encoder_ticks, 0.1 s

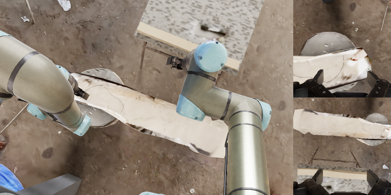R joints 94 -53 98 -142 -84 -2, 650 -69 882, 10 13 -99, -14 98 11, 87. L joints 81 -16 114 -188 -91 0, 470 341 535, 0 0 -100, 14 99 0, 88. Camera 362 -41 1922, 14 6 -99, 37 -93 0
3116,1445,3158,433,1096,2023,87,2967,1866,3341,-93,1018,2044,88

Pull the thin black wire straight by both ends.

3177,1538,3138,378,1078,2075,88,2967,1866,3341,-93,1018,2044,88
